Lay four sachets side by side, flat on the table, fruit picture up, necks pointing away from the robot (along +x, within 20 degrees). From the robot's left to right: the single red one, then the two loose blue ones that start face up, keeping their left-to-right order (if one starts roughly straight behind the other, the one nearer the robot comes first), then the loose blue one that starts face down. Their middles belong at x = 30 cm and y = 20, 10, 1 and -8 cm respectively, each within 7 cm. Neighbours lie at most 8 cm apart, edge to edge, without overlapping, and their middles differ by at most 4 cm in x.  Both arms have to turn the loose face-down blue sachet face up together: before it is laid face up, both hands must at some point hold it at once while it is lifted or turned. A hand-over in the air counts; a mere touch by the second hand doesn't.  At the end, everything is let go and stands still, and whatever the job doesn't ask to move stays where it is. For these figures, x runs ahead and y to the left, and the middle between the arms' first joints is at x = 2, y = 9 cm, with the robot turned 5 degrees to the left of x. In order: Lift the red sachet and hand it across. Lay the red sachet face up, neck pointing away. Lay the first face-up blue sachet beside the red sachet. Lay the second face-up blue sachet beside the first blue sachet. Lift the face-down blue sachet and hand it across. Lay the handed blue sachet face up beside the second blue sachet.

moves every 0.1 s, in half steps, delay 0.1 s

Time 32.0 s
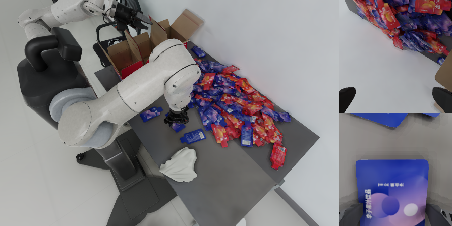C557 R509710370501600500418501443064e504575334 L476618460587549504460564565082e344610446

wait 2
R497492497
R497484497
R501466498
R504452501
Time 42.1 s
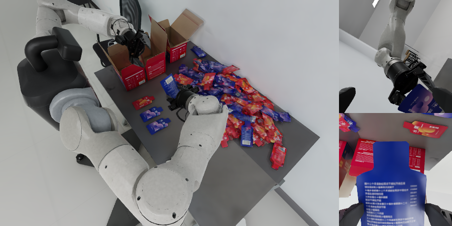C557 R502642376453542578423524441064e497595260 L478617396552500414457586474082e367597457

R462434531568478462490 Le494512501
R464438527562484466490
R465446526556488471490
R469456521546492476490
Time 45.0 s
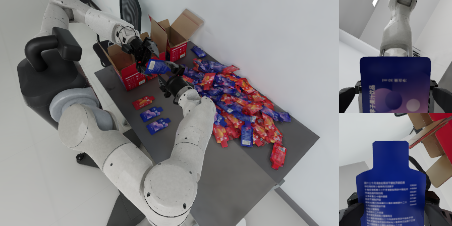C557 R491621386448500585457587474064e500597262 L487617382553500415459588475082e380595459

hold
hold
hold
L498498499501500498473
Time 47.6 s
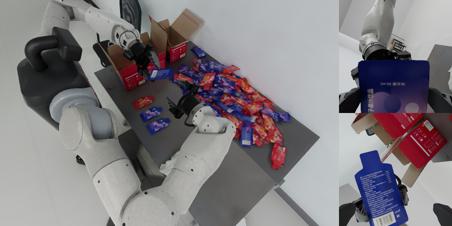C557 R504632363449525582450569448081e488608251 L488628377552521417454589494064e385591458

R566570399427524512500 L501622436567512519490
R566574396427530510500 L501626433570516519490
R567574397428536508500 L502628434570516522490
R564576395431542505500 L507626438569518523490
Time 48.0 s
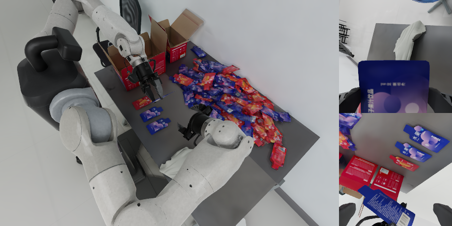C557 R517648341459563566434530431081e484612248 L489654365539565435444573539064e407581450

R563578393431544502500 L507624441568520525490
R561578395436548499500e492486494 L510622444565520525490
R558578395437550494500 L512620442564520527490
R550572406445546491500 L515606450553518523490
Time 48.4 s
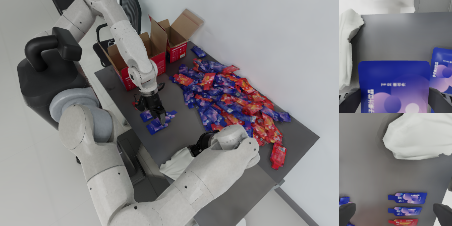C557 R530665319478590539413499451081e483611247 L489681352516595472442532575064e438576425

R541562420454540490500 L517590457543514520490e575572370
R530546442468530492500 L514572477528508516490e546570416
R519532461481520495500 L508558481515504510490
R508516481490510497500 L510544498507502504490
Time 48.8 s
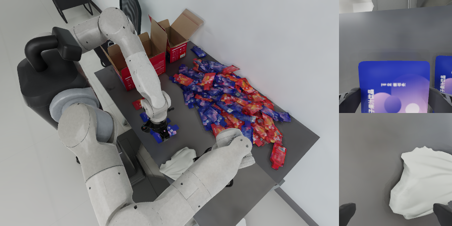C557 R539676304491598515403495477081e482610246 L491699345501600498447502585064e454587400

R502508491496504499500e500488500 L503536497
R500504497e500488500 L503532503
L500532500
L500522503e503524503
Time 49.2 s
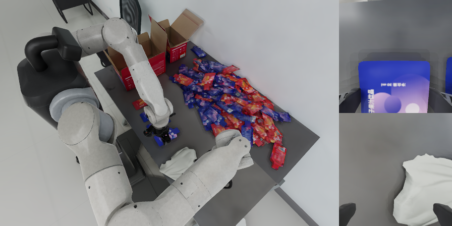C557 R539677302493599512402495480081e482609246 L491707344500600500448500585064e456593397

L499514502e502518504
L498508499
L500504500
hold
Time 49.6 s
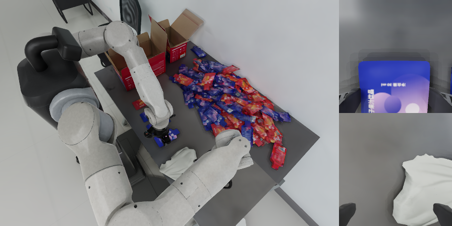C557 R539677302493599512402495480081e482609246 L491709344499600500448500585064e456596397

hold
hold
hold
hold
L500500500501500498519
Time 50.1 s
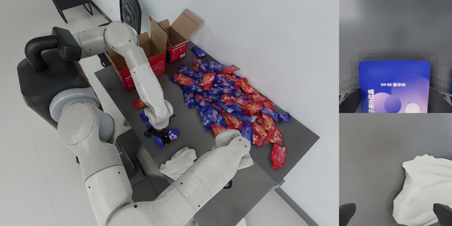C557 R539677302493599512402495480081e482609246 L491709344500600500448500585064e456596397

L500498500500500500519
L498484499500500500514
L500468500
L500452500
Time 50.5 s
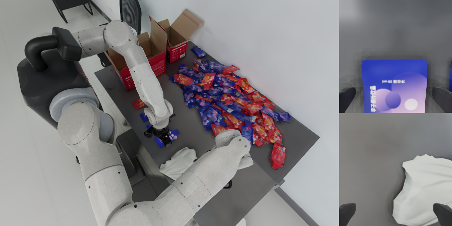C557 R539677302493599512402495480081e482609246 L492707344500600500448500585081e456594397

L499442502
L500422500
L498408499
L498410499e483464527
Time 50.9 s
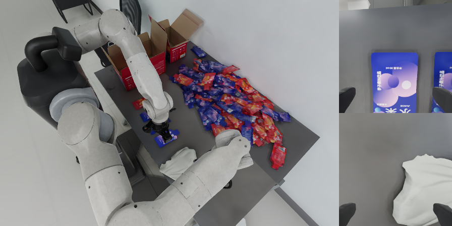C557 R539677302493599512402495480081e482609246 L492694344500600500448500585081e454587400

L498418499e485474527
L498442499
L498462499
L497484500
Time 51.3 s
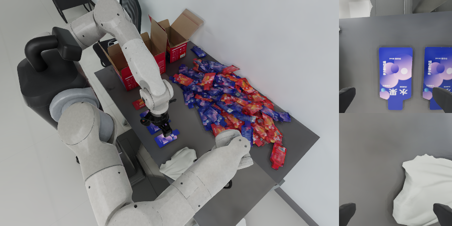C557 R539677302493599512402495480081e482609246 L492680344500600500448500585081e451581404

L498494499
hold
hold
hold
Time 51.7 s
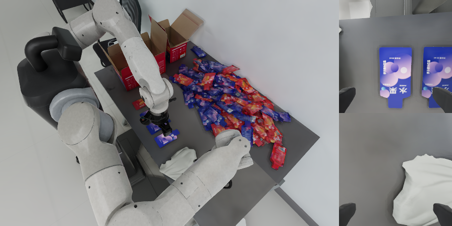C557 R539677302493599512402495480081e482609246 L492678344500600500448500585081e451580404

hold
hold
hold
hold
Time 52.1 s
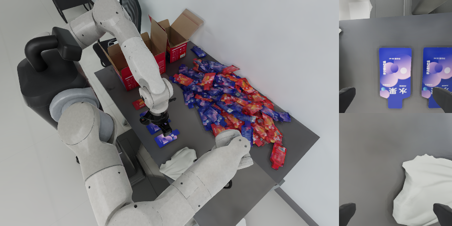C557 R539677302493599512402495480081e482609246 L491678344500600500448500585081e451580404

hold
hold
hold
hold
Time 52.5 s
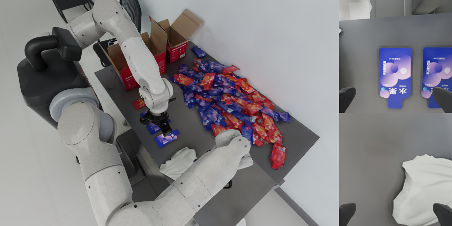C557 R539677302493599512402495480081e482609246 L491678344500600500448500585081e451580404

hold
hold
hold
hold
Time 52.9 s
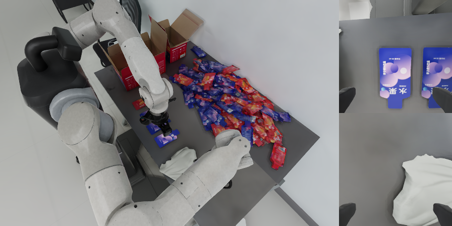C557 R539677302493599512402495480081e482609246 L491678344500600500448500585081e451580404

done
